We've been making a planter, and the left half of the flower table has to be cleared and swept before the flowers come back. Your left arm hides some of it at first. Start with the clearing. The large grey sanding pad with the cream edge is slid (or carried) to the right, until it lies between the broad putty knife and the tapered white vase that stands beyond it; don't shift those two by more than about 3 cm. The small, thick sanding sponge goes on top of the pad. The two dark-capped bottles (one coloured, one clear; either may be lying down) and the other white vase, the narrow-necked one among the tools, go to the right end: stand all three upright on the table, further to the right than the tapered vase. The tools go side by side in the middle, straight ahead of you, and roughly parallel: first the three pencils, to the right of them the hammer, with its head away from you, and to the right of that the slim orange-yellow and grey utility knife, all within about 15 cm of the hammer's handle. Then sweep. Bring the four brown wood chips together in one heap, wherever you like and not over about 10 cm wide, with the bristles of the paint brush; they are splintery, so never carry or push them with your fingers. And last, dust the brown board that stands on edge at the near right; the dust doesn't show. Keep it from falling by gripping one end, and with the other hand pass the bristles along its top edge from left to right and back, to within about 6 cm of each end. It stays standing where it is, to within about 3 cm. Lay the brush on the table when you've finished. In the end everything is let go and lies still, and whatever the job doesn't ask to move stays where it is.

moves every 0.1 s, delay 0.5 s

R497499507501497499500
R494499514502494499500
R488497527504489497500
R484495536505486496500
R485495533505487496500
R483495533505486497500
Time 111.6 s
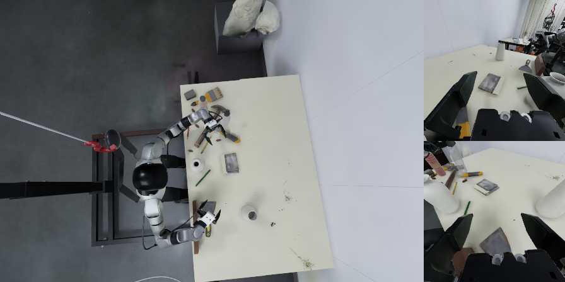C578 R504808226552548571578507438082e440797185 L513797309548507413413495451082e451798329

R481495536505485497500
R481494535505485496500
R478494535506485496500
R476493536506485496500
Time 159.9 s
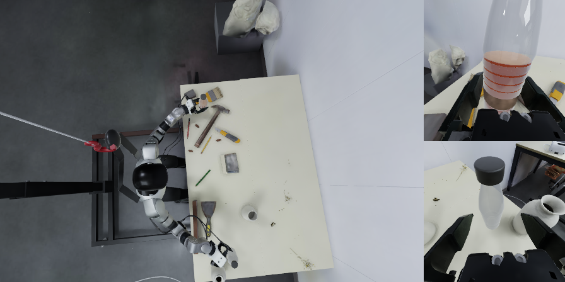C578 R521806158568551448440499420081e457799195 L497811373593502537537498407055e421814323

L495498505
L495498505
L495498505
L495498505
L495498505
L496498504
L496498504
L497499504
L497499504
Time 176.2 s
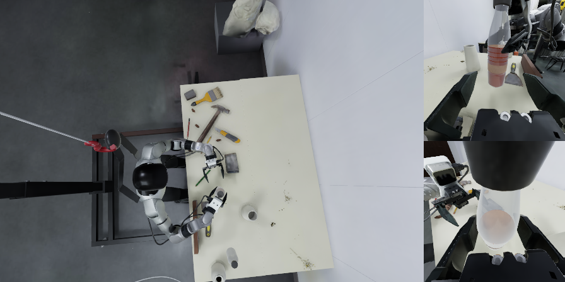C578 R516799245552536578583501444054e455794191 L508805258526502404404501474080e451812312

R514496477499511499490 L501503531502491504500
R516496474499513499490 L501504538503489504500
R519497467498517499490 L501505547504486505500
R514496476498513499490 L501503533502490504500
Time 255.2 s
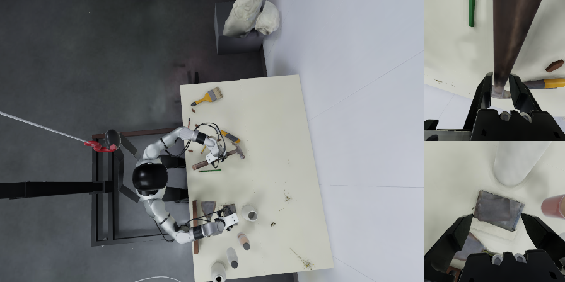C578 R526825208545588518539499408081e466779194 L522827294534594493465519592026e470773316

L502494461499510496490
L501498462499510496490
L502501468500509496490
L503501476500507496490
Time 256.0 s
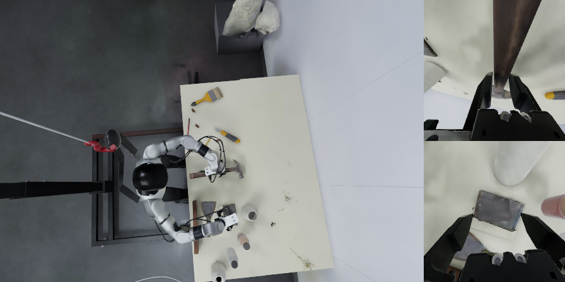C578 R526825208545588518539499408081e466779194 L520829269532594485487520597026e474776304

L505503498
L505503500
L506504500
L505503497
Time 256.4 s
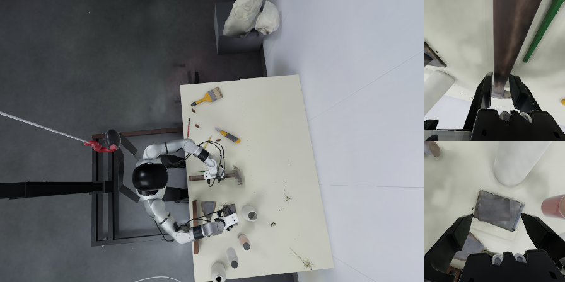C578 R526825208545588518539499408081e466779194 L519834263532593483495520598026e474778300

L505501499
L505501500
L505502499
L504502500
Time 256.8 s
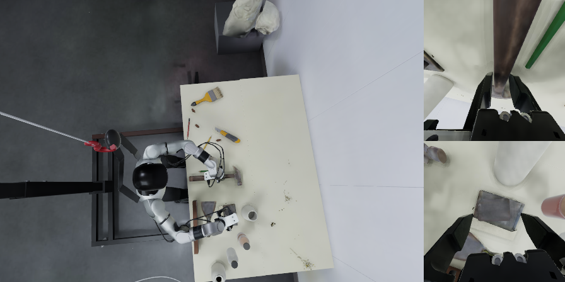C578 R526825208545588518539499408081e466779194 L519837263532593483495519598026e474780299

L504501500500500499518
L503500501500500499518
L502500502501500499515
L500502503
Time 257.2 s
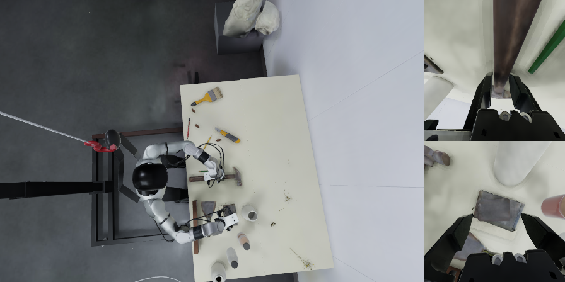C578 R526825208545588518539499408081e466779194 L520839262533593482496520598026e474781298

L500502503
L500502503
L500502502
L500502503
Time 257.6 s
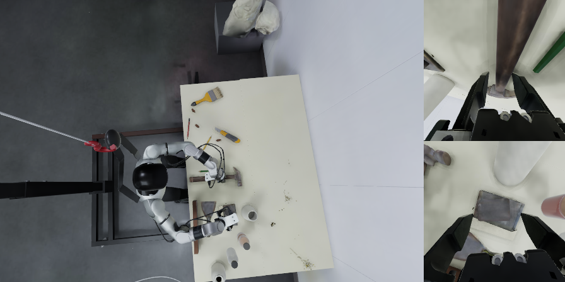C578 R526825208545588518539499408081e466779194 L521839261534592481495522597041e474781297

L500502503
L499502502
L500502503
L500502503
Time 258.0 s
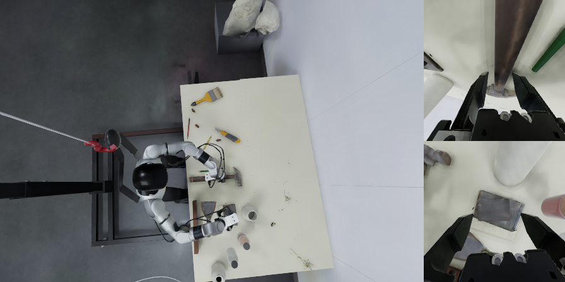C578 R526825208545588518539499408081e466779194 L521839262535592481495522597041e474781297

L500502503
L500502503
L500502503
L500502503
L500502503
L500502502
L500502502
L500502502
L499502501
L499502501
L499502501
L498492502
L497483502
L494469505499497502500
L492459507496493504500
L488468517495487507496
L485482522494484509500
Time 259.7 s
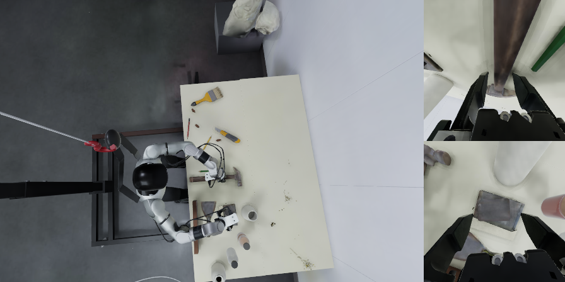C578 R526825208545588518539499408081e466779194 L521839262535592482495521598041e474780298

L484492527495481510500
L483496529496481510500
L488496516496488507500
L487497516496488507500
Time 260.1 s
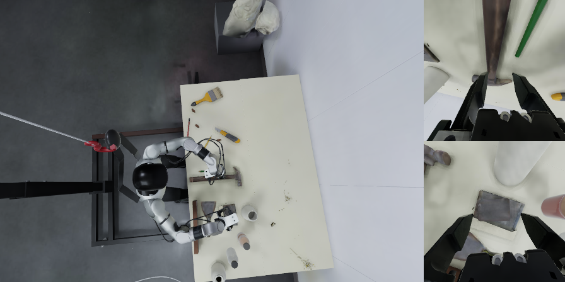C578 R526825208545588518539499408081e466779194 L520828270533593487486518597041e473776305

L485498521497486508500
L487499519497487507500
L485498518497487506500
L483498522497485507500
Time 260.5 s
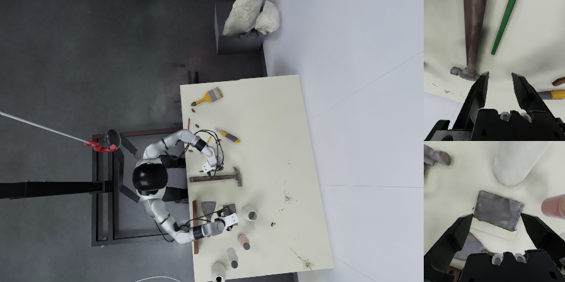C578 R526825208545588518539499408081e466779194 L515828282525597493462517591039e470775315

L485498518498487506500
L484498517497487506500
L482498520498486507500
L484498518498487506500
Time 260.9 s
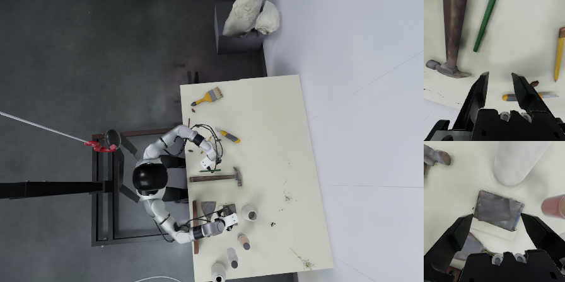C578 R526825208545588518539499408081e466779194 L510828290519598496448514585039e467775320

L485497513498489505500
L486497512498490504500
L487497512498490504500
L489498508498492503500
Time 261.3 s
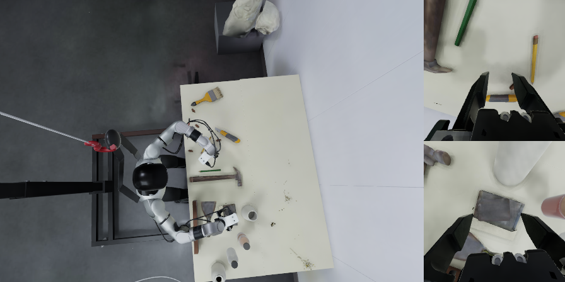C578 R526825208545588518539499408081e466779194 L505828299512599499433509574039e463775326

L492498506498494502500
L494498504498495502500
L495498503498495502500
L495498503498495502500e496493502
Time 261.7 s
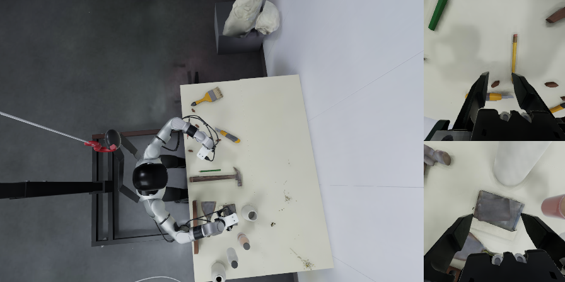C578 R526825208545588518539499408081e466779194 L499828307505600501422503563039e458774330

L495498503498496501500e496492502
L494499503498496501500
L494501502498496502500
L498499500498498501500
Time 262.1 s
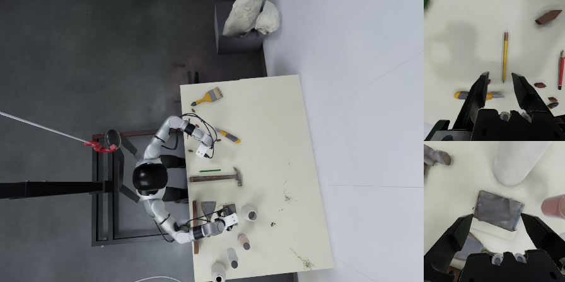C578 R526825208545588518539499408081e466779194 L496828311502600502417500556039e456773332

L500499498
L500498498
L500499497
L500499497
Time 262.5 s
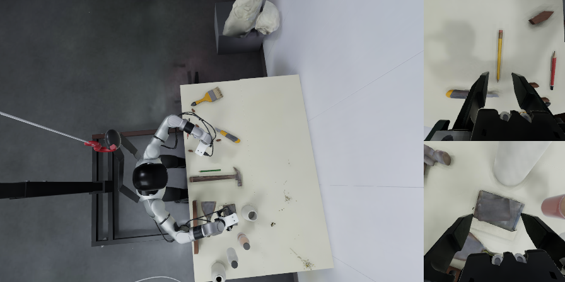C578 R526825208545588518539499408081e466779194 L494828313500600502415499552039e455771333

L501499497
L500499497
L500499497
L500499496
L501498497
L501498497
L501499497
L501499496
L501508495
L501517494
L501525495
L503527498
L503522499
L504516500
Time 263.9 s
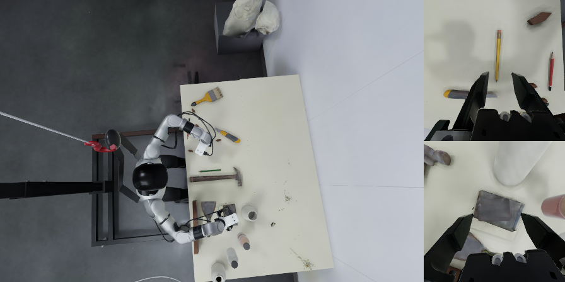C578 R526825208545588518539499408082e466779194 L493828313499600501415498552039e454771333

L503510500
L503508499
L502508499
L501511499
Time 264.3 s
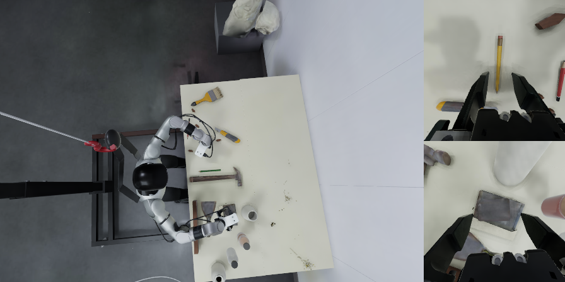C578 R526825208545588519539499408082e466779194 L493838311498600500415498552039e456775332

L499510500500499500462
L498510500500499500462
L495510500500499502476
L494507499499500502494
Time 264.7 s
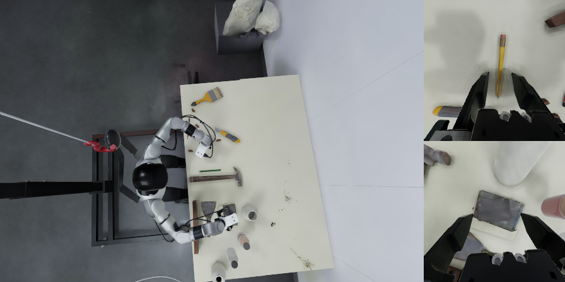C578 R526825208545588519539499408082e466779194 L493840312499600500415499552039e456776332

L495507500500500502494
L494507499500500502494
L494503500
L494500500
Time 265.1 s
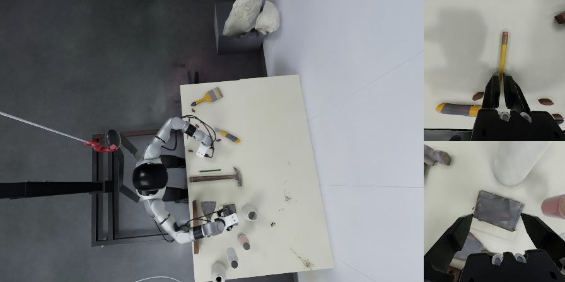C578 R526825208545588518539499408082e466779194 L495840312501600500415501552007e457776331

L495492500
L496485500
L500478498
L501475496
L502482495
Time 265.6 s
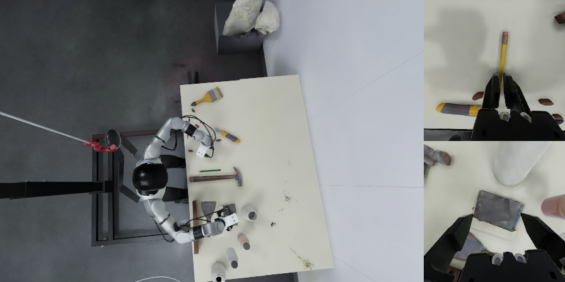C578 R526825208545588518539499408082e466779194 L495840312502600500414501552007e457776332

L501490495
L501496495
L502496495
L503496496
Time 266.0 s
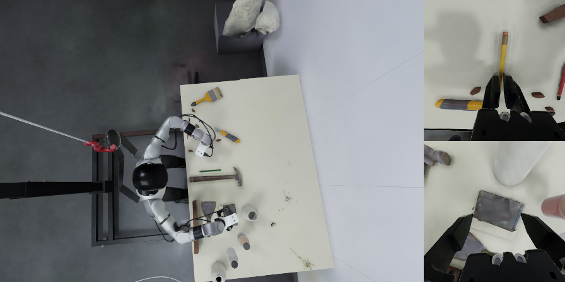C578 R526825208545588518539499408082e466779194 L493834313500600502414498551007e455774332

L503496496
L503496496
L503496496
L502497496
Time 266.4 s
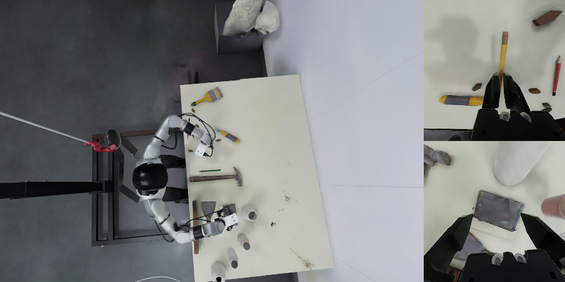C578 R526825208545588518539499408082e466779194 L493833313499600502414498552007e455773333

L502498497
L502498497
L502498497
L501498497
L501498497
L501498497
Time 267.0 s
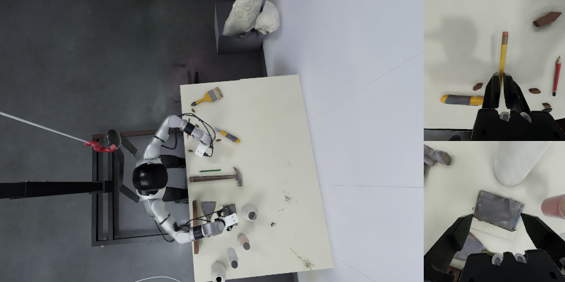C578 R526825208545588519539499408082e466779194 L493832312499600501414499552007e455773333

L502498498
L502498498
L502498498
L501498497
L503497494498503500494
L504496491498506500494
L506493484498513500494
L508491480498517500494
L509491477499520500494
L509491477499521500494
L508491477500522499494
L508492477500522499494
L508493477500522499494
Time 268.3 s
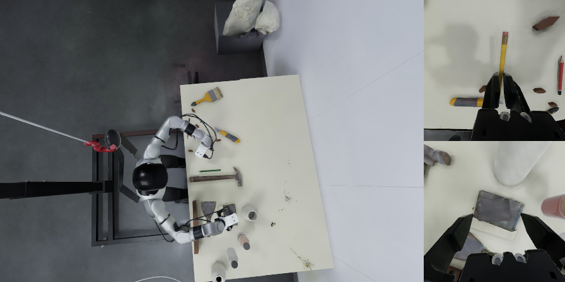C578 R526825208545588519539499408082e466779194 L495831307499600499422500562007e458773331

L508494477500522499494e514493481
L507495478500522498494e513493481
L504499478500522499494
L500504479500521501494
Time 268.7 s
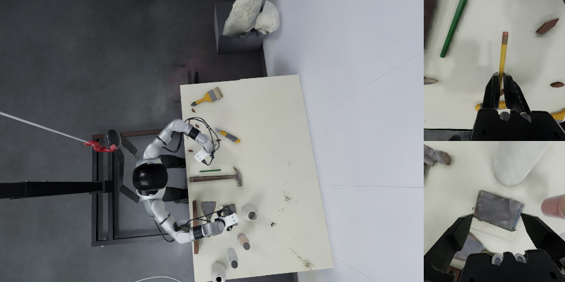C578 R526825208545588519539499408082e466779194 L497828299498600498438500579007e462772326

L502505481500520499494
L502509486501517499494
L502513487501516499494
L501518492502512499494
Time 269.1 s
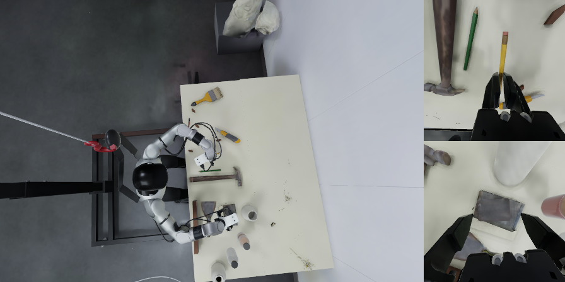C578 R526825208545588519539499408082e466779194 L499826289499600499466501594007e468771319

L501520497502508499494
L501517500501504499494
L501514500
L501512501
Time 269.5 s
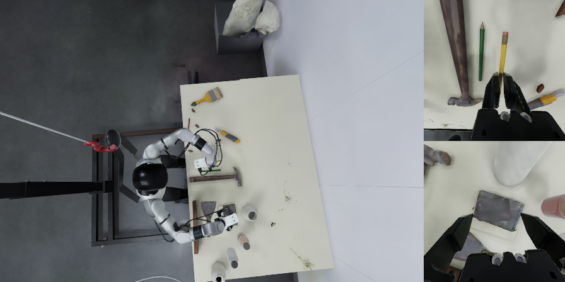C578 R526825208545588519539499408082e466779194 L499828283498600498486501599007e471773314

L500511501
L500510501
L500507501
L501507501
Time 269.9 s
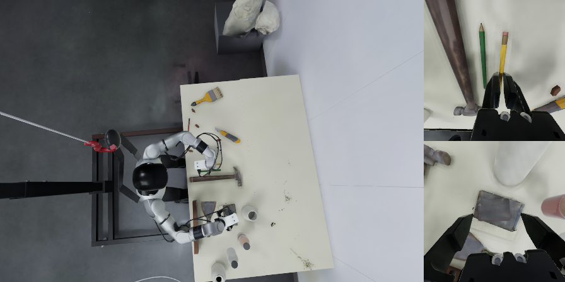C578 R526825208545588519539499408082e466779194 L499834281499600499495501600007e472776311

L500509501
L500509501
L500505501501500500518
L500503501501500500518
